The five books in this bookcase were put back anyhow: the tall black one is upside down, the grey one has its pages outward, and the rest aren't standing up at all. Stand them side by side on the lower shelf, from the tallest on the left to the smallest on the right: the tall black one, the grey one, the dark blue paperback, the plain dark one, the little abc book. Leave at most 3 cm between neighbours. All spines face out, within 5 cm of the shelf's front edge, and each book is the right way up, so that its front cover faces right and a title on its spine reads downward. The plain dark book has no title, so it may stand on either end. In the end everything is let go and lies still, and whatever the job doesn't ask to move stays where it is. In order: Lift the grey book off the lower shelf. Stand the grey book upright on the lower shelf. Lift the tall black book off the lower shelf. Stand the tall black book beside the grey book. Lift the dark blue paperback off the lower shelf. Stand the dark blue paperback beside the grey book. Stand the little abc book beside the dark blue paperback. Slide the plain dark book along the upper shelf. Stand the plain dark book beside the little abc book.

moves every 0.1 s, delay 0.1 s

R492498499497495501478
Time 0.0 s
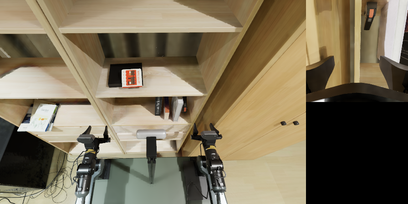C556 R576688340500516599400502499086 L427689336499513599400498499086

R483496498493491503478
R475495496487487506489
R472491495482485508500
R472491496479486508500
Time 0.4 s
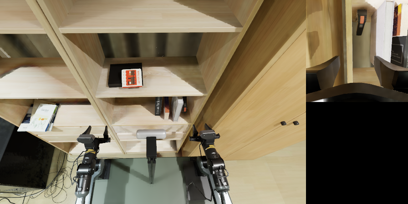C556 R571690338488526596401498489065 L427689336499513599400498499086

R475492498477489507500
R480493506478494503500
R482492512480499499500
R487499511482500496500
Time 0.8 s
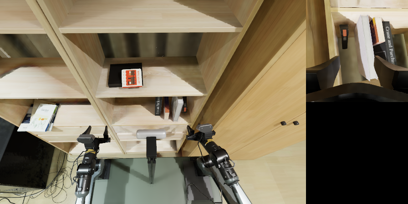C556 R562689338475549584403487478065 L427689336499513599400498499086

R490496511490503495500
R494491512498506496500
R492486519499510494500
R489484524500513493500
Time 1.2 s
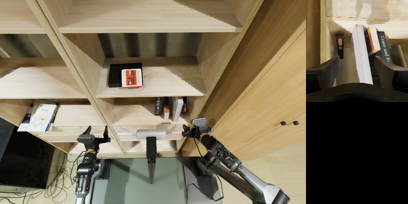C556 R556690340475561575403487479065 L427689336499513599400498499086

R486487525500514490500
R488490522502514490500
R491490519505514490500
R497488516506513491500
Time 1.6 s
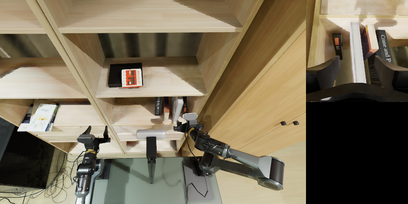C556 R548690344485566574401491488065 L427689336499513599400498499086

R502487515507512491500
R510485513508509492500
R515485512508508493500
R517485511508506493500
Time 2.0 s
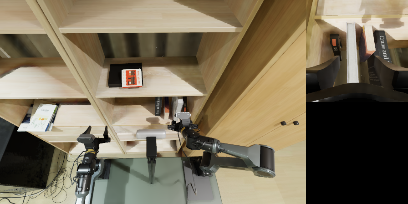C556 R542691346491567574400494493065 L427689336499513599400498499086

R518484510507506493500
R518484510507506493500
R518485510507506493500
R516487509506505494500
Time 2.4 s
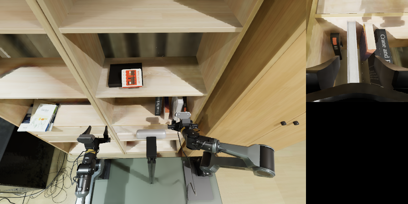C556 R543690346492566575400495494065 L427689336499513599400498499086

R514491506505504495500
R510494504503504496500
R507497502502503498500
R504498501
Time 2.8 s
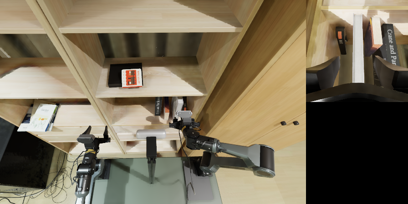C556 R546687348498563578400500497065 L427689336499513599400498499086

R501500500
hold
hold
R499503508
R497505517
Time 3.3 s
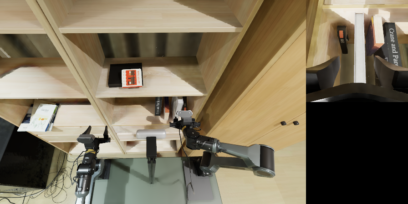C556 R547687349499562578400500499065 L427689336499513599400498499086

R494508530500499502500
R489509540500498502500
R489510543500497502500
R491511541500497501500
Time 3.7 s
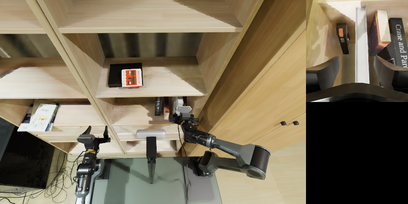C556 R547690358501562578400500501065 L427689336499513599400498499086

R494509532500497501500
R494508524500497501500
R495504514
R496500507500499503500
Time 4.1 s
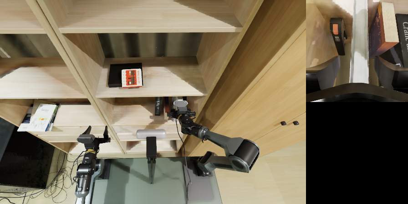C556 R545694368501562578400503498065 L427689336499513599400498499086

R496497502500500504500
R497496501500500504500
R497496500500500504460
R497497500500501504460
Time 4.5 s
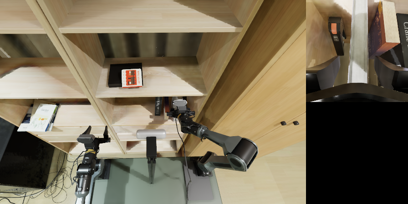C556 R545695370500562578400503497058 L427689336499513599400498499086

R498497500500501503466
R499498499500501503485
R499498499500500502487
R500499499500500501487
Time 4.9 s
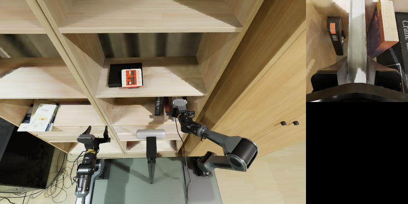C556 R545694370499562578400502498031 L427689336499513599400497499086

R499499499500500501487
hold
hold
hold
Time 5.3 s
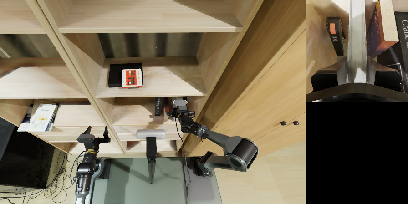C556 R545694370499563578400501498031 L427689336499513599400497499086

hold
R499490498501499499490 L506494503500504503479
R498480496503498499490 L512488506500508506479
R500477483502495496490 L525480511501515510489
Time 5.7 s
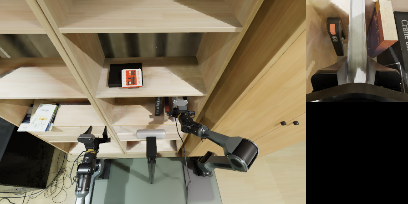C556 R544693369498563578400500498031 L428690336500515599400496501071

R503477472501493494490 L534469515504519514500
R508482463499489490490 L548469517509525517500
R512488458498485486490 L558473516512530519500
R514494456497480483490 L564480511513532518500
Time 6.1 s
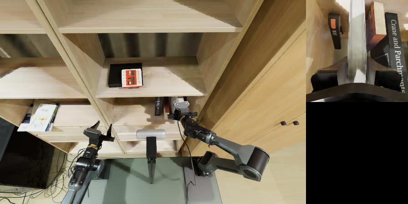C556 R544685360493562578401503488031 L439686340521517596405481524065

R514497456496477482490 L565483506513533517500
R512498458496475482490 L557481503513528514500
R506500473498481487490 L543483500509525509500
R505500475498481487490 L544484498508528509500
